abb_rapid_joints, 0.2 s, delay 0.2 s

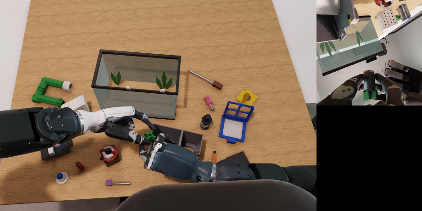R joints -48 -35 67 -36 -97 4 18, 360 50 213, 84 44 -33, -32 88 35, 16, tips 11 98 173, 12 135 181, -3 97 122, -22 100 124, -41 101 123. L joints -99 57 -112 -21 -82 4 2, 360 40 236, -45 -78 -44, 88 -33 -33, 35, tips -10 93 176, -10 145 186, 4 98 123, 23 100 124, 41 103 123. Camera 109 34 886, 45 -2 -89, -5 -100 0
T_ROB_R: MoveAbsJ [-48.4,-35.1,67.2,-35.6,-97.5,4.1,17.6], vmax, fine, tool0;
T_ROB_R: g_MoveTo 15.5;
T_ROB_R: Set_thumb [11.0,97.5,172.7];
T_ROB_R: Set_index [11.5,134.9,181.1];
T_ROB_R: Set_middle [-3.1,97.0,122.2];
T_ROB_R: Set_ring [-22.5,99.6,124.1];
T_ROB_R: Set_little [-41.1,101.2,123.4];
T_ROB_L: MoveAbsJ [-99.0,57.0,-112.3,-21.1,-82.2,4.4,2.0], vmax, fine, tool0;
T_ROB_L: g_MoveTo 34.6;
T_ROB_L: Set_thumb [-9.8,93.1,175.5];
T_ROB_L: Set_index [-10.4,144.7,186.3];
T_ROB_L: Set_middle [3.7,98.0,122.8];
T_ROB_L: Set_ring [23.0,100.4,123.9];
T_ROB_L: Set_little [41.5,102.8,123.1];

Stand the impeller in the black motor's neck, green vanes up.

T_ROB_R: MoveAbsJ [-48.0,-35.1,67.2,-35.6,-97.8,4.4,17.5], vmax, fine, tool0;
T_ROB_R: g_MoveTo 37.2;
T_ROB_R: Set_thumb [11.0,97.4,172.7];
T_ROB_R: Set_index [11.5,136.0,181.4];
T_ROB_L: MoveAbsJ [-98.7,56.9,-112.2,-21.0,-82.5,4.5,1.4], vmax, fine, tool0;
T_ROB_L: g_MoveTo 0.0;
T_ROB_L: Set_thumb [-9.7,95.9,174.8];
T_ROB_L: Set_index [-10.3,140.9,185.8];
T_ROB_L: Set_little [41.4,102.8,123.0];
